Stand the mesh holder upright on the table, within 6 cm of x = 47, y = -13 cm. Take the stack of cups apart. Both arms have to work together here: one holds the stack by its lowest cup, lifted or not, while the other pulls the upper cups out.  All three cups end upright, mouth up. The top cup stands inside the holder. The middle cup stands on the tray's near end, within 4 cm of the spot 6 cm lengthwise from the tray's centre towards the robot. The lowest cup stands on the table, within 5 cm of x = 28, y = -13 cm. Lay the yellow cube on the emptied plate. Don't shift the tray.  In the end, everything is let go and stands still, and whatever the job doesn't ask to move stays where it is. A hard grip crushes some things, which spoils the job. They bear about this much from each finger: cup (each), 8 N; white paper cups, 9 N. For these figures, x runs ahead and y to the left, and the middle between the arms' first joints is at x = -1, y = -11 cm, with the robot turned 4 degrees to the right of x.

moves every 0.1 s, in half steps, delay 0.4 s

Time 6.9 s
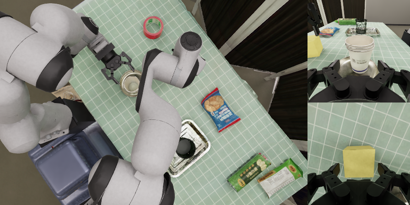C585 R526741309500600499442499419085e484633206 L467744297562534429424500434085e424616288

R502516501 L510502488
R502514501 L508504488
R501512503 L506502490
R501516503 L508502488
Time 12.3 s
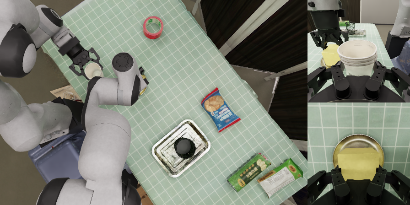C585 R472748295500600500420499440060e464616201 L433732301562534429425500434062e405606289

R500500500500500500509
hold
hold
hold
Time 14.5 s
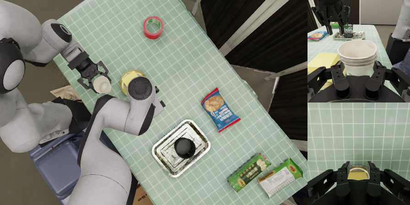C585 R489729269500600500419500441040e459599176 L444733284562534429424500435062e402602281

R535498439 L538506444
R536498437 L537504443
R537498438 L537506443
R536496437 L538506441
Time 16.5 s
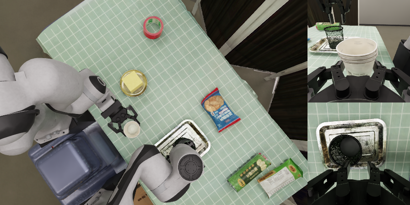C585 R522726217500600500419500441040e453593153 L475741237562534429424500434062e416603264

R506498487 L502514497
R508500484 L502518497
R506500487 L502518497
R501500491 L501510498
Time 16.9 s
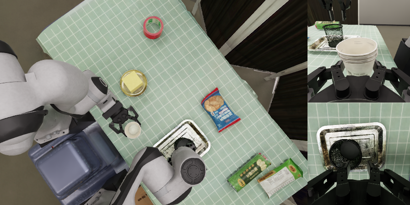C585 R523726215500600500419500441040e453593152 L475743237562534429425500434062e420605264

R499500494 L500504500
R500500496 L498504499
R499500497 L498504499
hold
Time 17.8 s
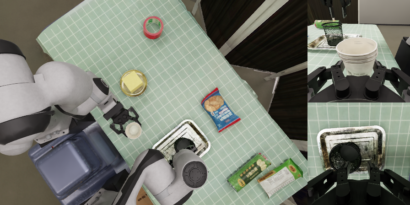C585 R525726212500600500419500441040e452593152 L476746236562534429425500434062e422606264

R499532497 L500494500
R501528498 L500494500
R503524502 L500494500
R503518499
R503520499
R503520499
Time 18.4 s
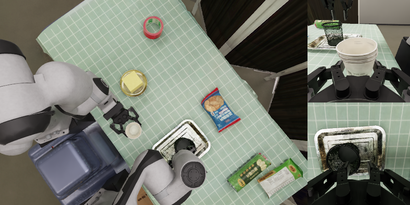C585 R524730212500600500419500441040e454594153 L476746236562534429425500434062e422606264

R502514501
R500516500
R500518500
R502516501
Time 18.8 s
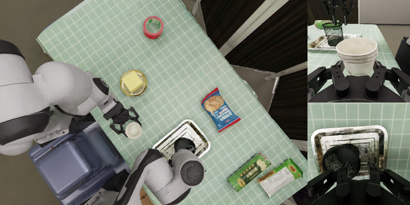C585 R525733211501600500419500441040e457594155 L476745236562534429425500434062e422606264

R502514501
R502510501499500502460
R502506501499500502460
R502502501500500500463
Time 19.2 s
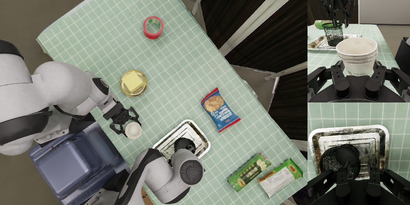C585 R525736211501600500419500441040e458595157 L476745236562534429425500434062e422606264

R502500501500500500473
R500502500500500500482
R500502500500500500492
hold
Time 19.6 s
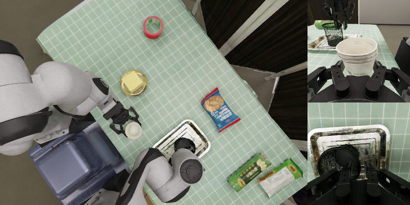C585 R525738211500600499419500441022e460595158 L476745236562534429425500434062e422606264

hold
hold
hold
R500478500 L500504500
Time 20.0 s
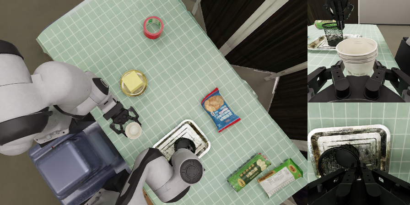C585 R525738211500600500419500441005e459595158 L476745236562534429425500434062e422606264

R500454500 L500506500
R493436519 L500506500
R486436536 L502504501
R476468556
R474488562
R473500564
R476500568
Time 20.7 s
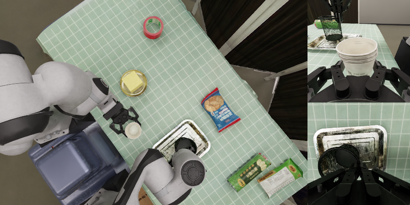C585 R524729213501600500419500441005e455594154 L476745236562535429425500434062e422606264

R476496568
R475496565
R475496565
R477494566
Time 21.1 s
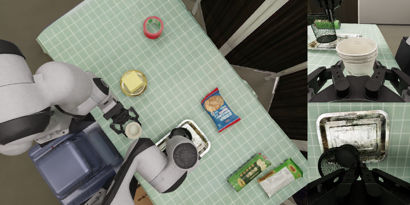C585 R518727225501600499419500441005e454594157 L476746236562534429425500434062e422606264

R475496565
R475496565
R475496565
R478494564
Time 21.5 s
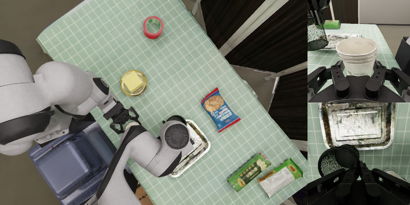C585 R513727239501600499419500441005e457595162 L476746236562534429425500434062e422606264

R479506558
R482516546
R492516528
R499516513
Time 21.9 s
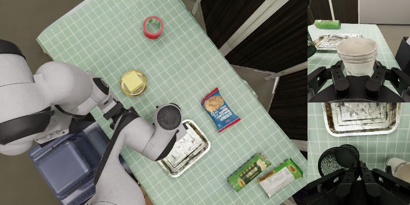C585 R508727252500600500419500441005e459597168 L476746236562534429425500434062e422606264

R501516506
R501520506
R501516506
R502510504
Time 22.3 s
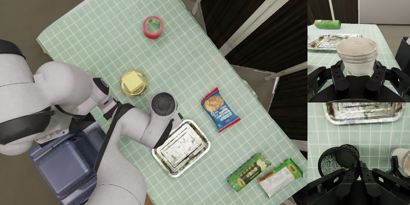C585 R504731259500600499419500441005e462599174 L476746236562534429425500434062e422606264

R501510503
R501506503
R502504501
R502506501
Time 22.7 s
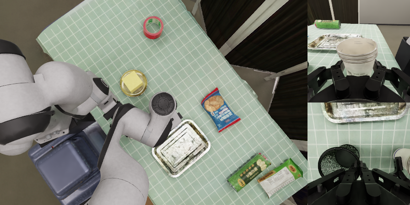C585 R504735260500600499419500441005e464600176 L476746236562534429425500434062e422606264

R502510501
R501508503
hold
hold
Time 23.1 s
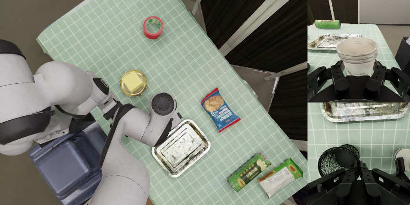C585 R504737260500600499419500441005e464601177 L476746236562534429425500434062e422606264

R502502501500500500532
R502502501500500500532
R502502501500500500530
R501496503500500500521
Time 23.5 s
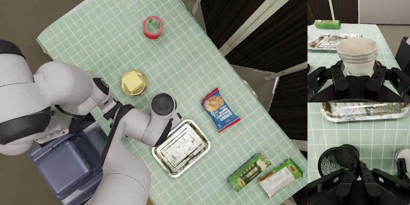C585 R504738260500600499419500441005e465602178 L476746236562534429425500434062e422606264

R499494502500500500511
hold
hold
hold
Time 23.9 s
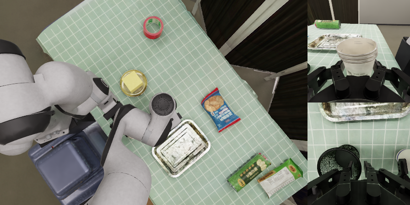C585 R504739260500600499419500441029e465602179 L476746236562534429425500434062e422606264

hold
hold
hold
R500480500
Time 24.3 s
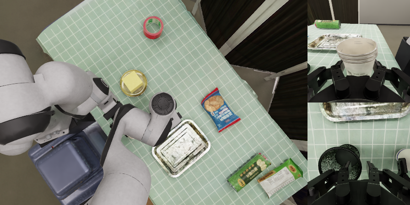C585 R504738260500600499419500441036e465601178 L476746236562534429425500434062e422606264

R500458500
R491434492500498500540
R480430487500498500540
R461464472500500500540
R451496461499500502537
R446516458501500503528
R450508463503500499519
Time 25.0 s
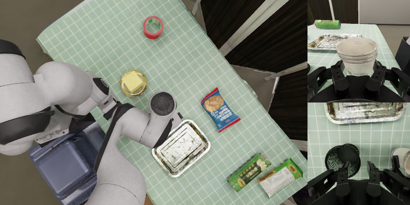C585 R504729259501600500419500441043e461599173 L476746236562534429425500434062e422606264

R450502463501500498510
R447506461
R452510467
R462510471
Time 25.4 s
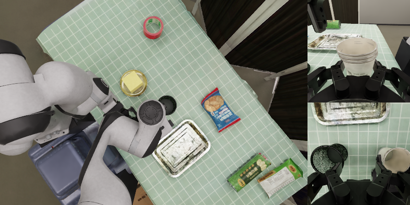C585 R494727252500600499419499441080e454596165 L476746236562534429425500434062e422606264

R474506481
R480506487
R482506488
R483508489
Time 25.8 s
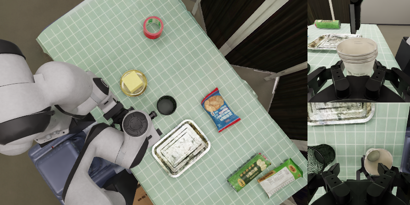C585 R484728244500600499419500441085e448594159 L476746236562534429425500434062e422606264

R487506491
R489504495
R487506494
R487504494
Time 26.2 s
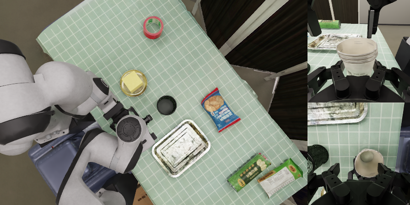C585 R480730241500600499419500441085e446594157 L476746236562534429425500434062e422606264

R490506494
R490506494
R493504496
R496500500
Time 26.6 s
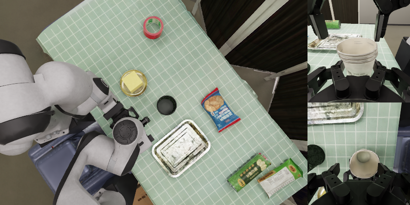C585 R477731239500600499419500441085e445593156 L476746236562534429425500434062e422606264

hold
hold
hold
R494506498498500503500
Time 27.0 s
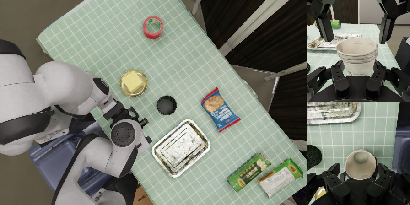C585 R476732238500600499419500441085e445593155 L476746236562534429425500434062e422606264

R492512495497500505500
R495512497
R501506503
R502500504502500501479
R501500503499500502479
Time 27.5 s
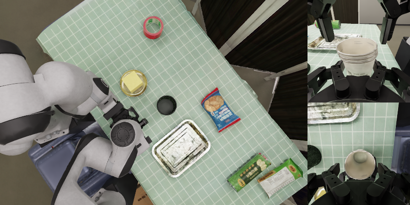C585 R475732237499600498419499441085e445593155 L476746236562534429425500434062e422606264

R502500501500498500481
R502500501500498500491
hold
hold
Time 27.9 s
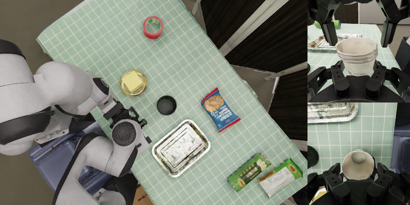C585 R475733237498600498419497441077e445593156 L476746236562534429425500434062e422606264

hold
hold
hold
hold
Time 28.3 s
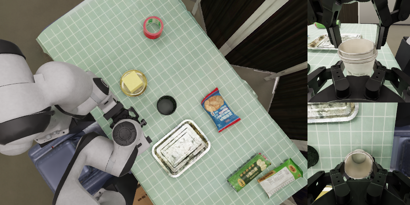C585 R475733237498600498419497441063e445593156 L476746236562534429425500434062e422606264

hold
R500496500
R500492500
R500482500
R498474499
R497448501
R497426501501500498500
R498404499
R498400496501500498500
R497424498
R497444501
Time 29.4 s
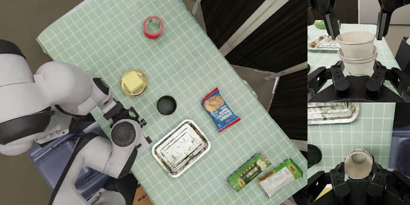C585 R475727238499600498420498441063e442593151 L476746236562534429425500434062e422606264

R497478498
R498492499
hold
hold
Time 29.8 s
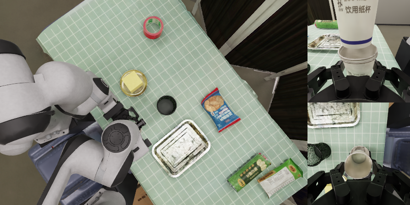C585 R475709238500600499420500441063e435594138 L476746236562534429425500434062e422606264

R497498501
R497498501
hold
hold
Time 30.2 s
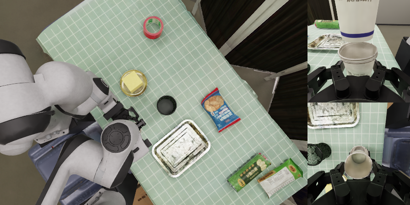C585 R475708237500600499420499441063e435594137 L476746236562534429425500434062e422606264

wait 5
R517500514 L500504500
R535500527 L500506500
R553502539 L500506500
R558504542
R558500542
R558500542
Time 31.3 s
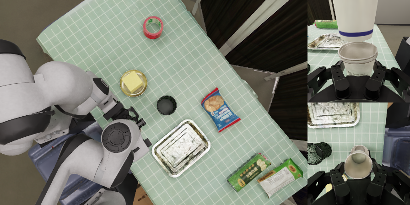C585 R476707239500600499419499441063e435594139 L476746236562534429425500434062e422606264

R558502542
R558504542
R558502542
R558500542
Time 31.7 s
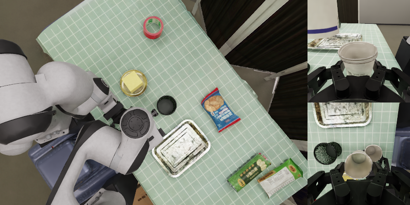C585 R488707247500600500419499441063e442593149 L476746236562534429425500434062e423607264

R558500542
R558502542
R554516537
R549530534
